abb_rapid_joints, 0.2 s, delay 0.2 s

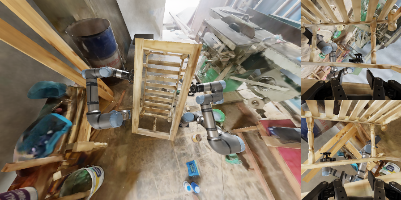R joints -79 -40 -120 -80 156 74, 156 -315 719, 2 94 -35, -67 -24 -70, 55. L joints -81 -65 -91 -155 20 3, 251 110 767, -7 -96 -26, 62 -24 74, 57. Camera -329 -19 1390, 49 2 -87, 3 -100 -1
T_ROB_R: MoveAbsJ [-78.7,-39.7,-119.8,-79.9,156.2,74.4], vmax, fine, tool0;
T_ROB_R: g_MoveTo 55.4;
T_ROB_L: MoveAbsJ [-80.9,-64.8,-90.6,-155.3,20.0,2.6], vmax, fine, tool0;
T_ROB_L: g_MoveTo 57.2;

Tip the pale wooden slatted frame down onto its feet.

T_ROB_R: MoveAbsJ [-79.2,-40.3,-119.4,-80.0,156.3,74.1], vmax, fine, tool0;
T_ROB_R: g_MoveTo 55.9;
T_ROB_L: MoveAbsJ [-81.3,-65.5,-90.4,-153.7,19.6,1.6], vmax, fine, tool0;
T_ROB_L: g_MoveTo 57.3;
